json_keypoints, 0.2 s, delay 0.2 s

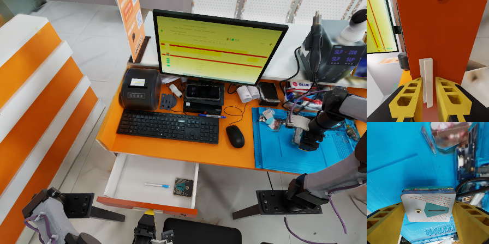R 242 -524 39, 6 -3 -100, 91 -42 6, 78. L -25 91 -46, 94 -18 -28, -27 5 -96, 18. Camera -84 -22 707, 52 -1 -86, -2 -100 1
{"right": {"points": [234.9, -520.2, 158.3, 197.1, -503.3, 35.4, 286.3, -544.3, 41.7]}, "left": {"points": [-138.2, 112.0, -12.7, -30.1, 91.6, -64.3, -19.7, 89.9, -27.8]}}

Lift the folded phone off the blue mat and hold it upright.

{"right": {"points": [181.1, -475.4, 209.3, 211.7, -476.4, 85.9, 277.8, -502.1, 131.3]}, "left": {"points": [-157.0, 121.5, -2.8, -61.8, 95.9, -87.5, -31.0, 91.3, 7.2]}}
